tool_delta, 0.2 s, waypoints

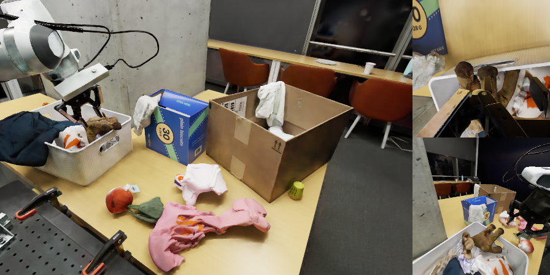R -343 363 665, 17 95 26, -58 31 -76, 50. Camera 612, 4 52 85, 100 -7 0

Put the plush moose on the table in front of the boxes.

R478490511502500497499
